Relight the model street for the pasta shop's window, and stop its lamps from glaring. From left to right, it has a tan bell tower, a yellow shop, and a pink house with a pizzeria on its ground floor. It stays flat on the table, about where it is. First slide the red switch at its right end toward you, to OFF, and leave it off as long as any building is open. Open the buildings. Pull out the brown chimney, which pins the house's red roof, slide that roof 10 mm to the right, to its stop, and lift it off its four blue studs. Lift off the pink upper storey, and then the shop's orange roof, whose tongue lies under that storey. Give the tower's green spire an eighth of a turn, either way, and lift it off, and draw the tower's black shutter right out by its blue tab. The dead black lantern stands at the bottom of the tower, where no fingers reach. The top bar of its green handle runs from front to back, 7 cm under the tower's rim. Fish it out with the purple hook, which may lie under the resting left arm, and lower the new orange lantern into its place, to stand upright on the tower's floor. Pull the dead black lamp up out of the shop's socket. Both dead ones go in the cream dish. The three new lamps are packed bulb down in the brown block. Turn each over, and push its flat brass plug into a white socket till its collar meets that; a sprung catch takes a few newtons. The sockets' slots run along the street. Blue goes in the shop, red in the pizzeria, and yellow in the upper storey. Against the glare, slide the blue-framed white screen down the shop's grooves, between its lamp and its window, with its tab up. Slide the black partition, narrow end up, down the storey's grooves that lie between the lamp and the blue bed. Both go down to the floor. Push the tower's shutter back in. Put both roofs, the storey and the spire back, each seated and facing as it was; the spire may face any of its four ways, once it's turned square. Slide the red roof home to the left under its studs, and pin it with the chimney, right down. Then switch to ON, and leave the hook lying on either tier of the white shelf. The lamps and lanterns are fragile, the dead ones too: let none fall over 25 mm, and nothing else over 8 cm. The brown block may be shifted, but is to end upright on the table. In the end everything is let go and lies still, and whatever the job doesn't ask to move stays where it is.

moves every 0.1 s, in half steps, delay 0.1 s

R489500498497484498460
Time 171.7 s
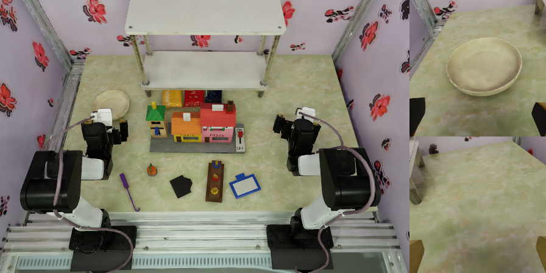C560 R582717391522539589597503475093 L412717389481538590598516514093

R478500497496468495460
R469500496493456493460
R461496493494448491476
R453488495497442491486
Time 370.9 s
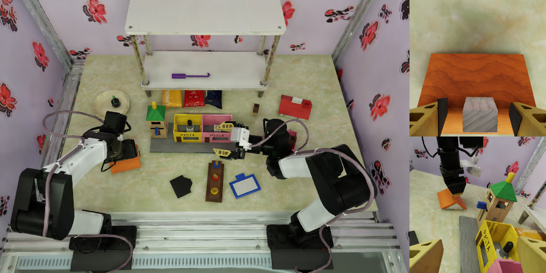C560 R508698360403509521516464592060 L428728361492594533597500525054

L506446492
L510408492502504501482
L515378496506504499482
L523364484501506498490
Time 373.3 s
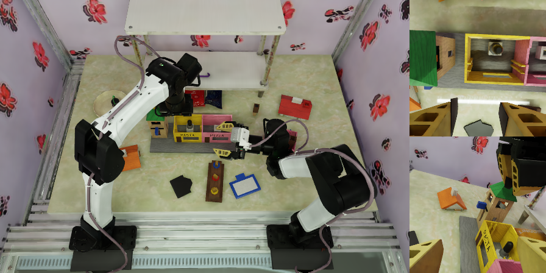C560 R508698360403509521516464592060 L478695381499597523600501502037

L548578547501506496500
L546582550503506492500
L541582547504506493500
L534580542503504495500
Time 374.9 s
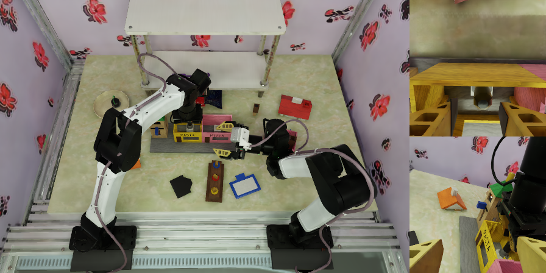C560 R508698360403509521516464592060 L485721391499598521600501500037

L509532508
L508530506
L508530506
L508530506
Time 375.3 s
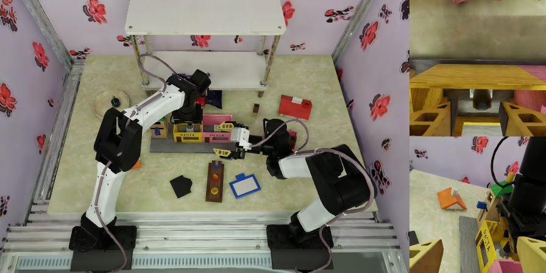C560 R508698360403509521516464592060 L485721391499598522600501500037

L507528504
L503518502
L502506501
hold
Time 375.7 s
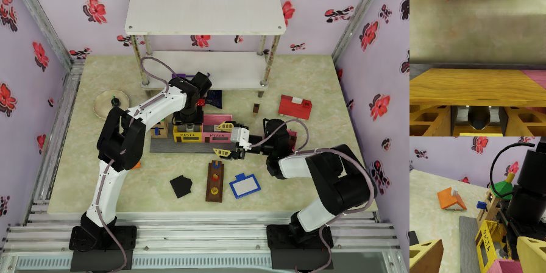C560 R508698360403509521516464592060 L486725391499598521600501499037

hold
hold
L500498500499500497464
L500498500501500498464
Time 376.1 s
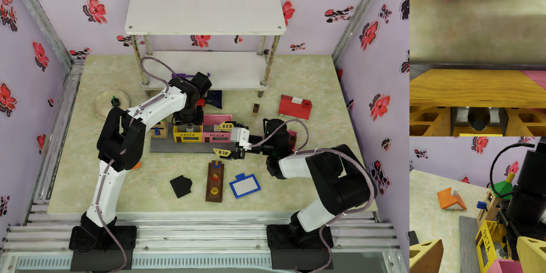C560 R508698360403509521516464592060 L486725392500598521600500499026

L500496500500500500485
L500496500500500500486
L500496500500500500486
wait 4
L498484499
L498472499
L498440499
L500410500
L498378499
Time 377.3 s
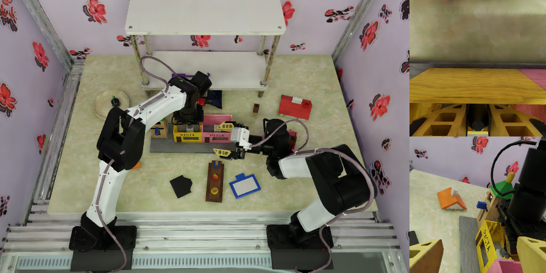C560 R508698360403509521516464592060 L486723392500598520600500499015

L496366495
L484368484503500499490
L475378483508498498490
L464392475510496500490
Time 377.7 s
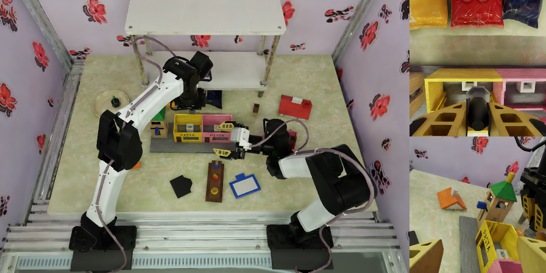C560 R508698360403509521516464592060 L488704395504597526600496499015

L460376477518494495490
L452354492532494488490
L444342501539492485490
L425368507541492489490
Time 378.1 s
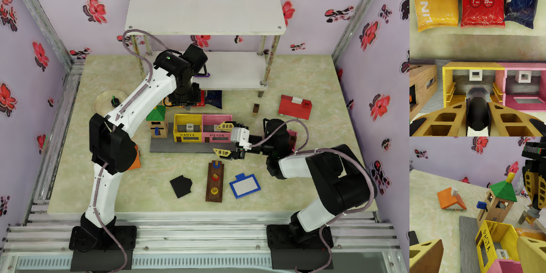C560 R508698360403509521516464592060 L485696392505596527600494500015

L416402518538492494490
L433440520530494499490
L435456531530496501490
L432460536533498501490
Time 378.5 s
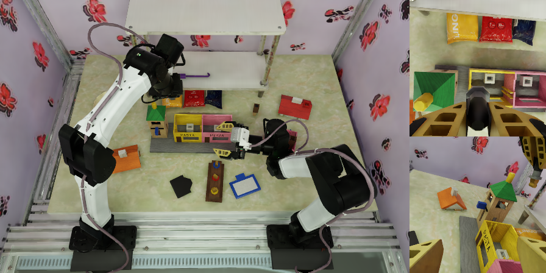C560 R508698360403509521516464592060 L472682392508591540599489504015

L439458529530498501490
L430446535534498499490
L429442537537500499490
L441448530534500499490
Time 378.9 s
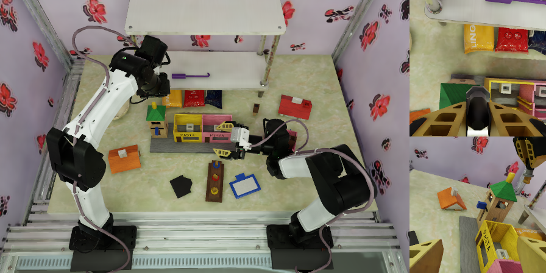C560 R508698360403509521516464592060 L463683395506590544599491504015

L437448532534500499490
L438448535536502498490
L448450530533502498490
L441448530534500496490
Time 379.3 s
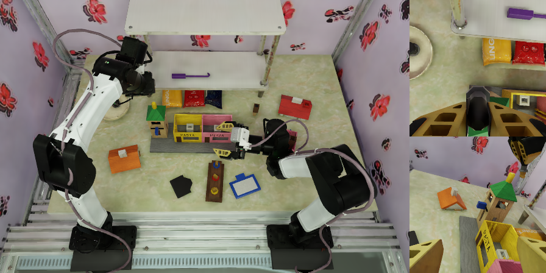C560 R508698360403509521516464592060 L449683398504586551600492506015

L440446532537502499490
L450448527533502498490
L445446531534502499490
L451444532536504498490
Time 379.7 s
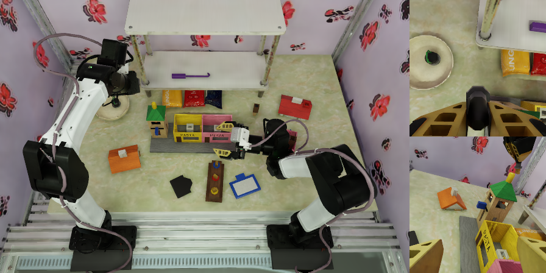C560 R508698360403509521516464592060 L439684400502583556599493508015

L452448528534504499490
L469444525530504499490
L479442524530506499490
L484446520530506499490
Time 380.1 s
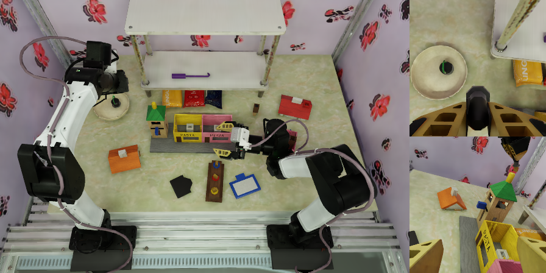C560 R508698360403509521516464592060 L430684404501579561599492508015

L479450520529504500490
L479450517527502499490
L485446519527502499490
L487446515527502499490
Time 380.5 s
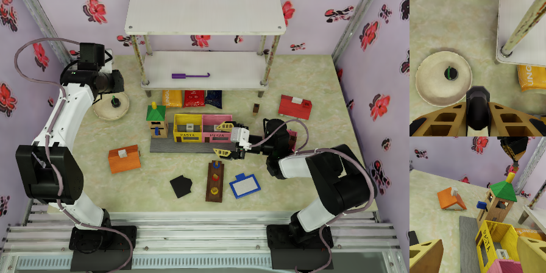C560 R508698360403509521516464592060 L427684405501577564599492507015

L488448514526502501490
L487446513524502500490
L488446514524502500490
L494444513524502500490
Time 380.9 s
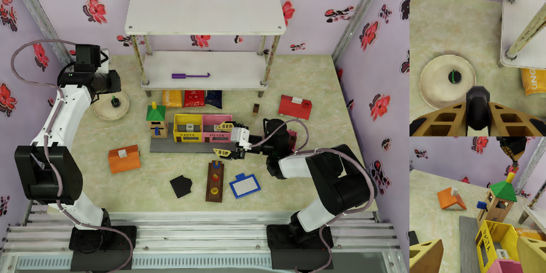C560 R508698360403509521516464592060 L424685406501575566599492507016

L499448512523502499490
L503446509523502499490
L503446509522502500490
L502446508522502500490
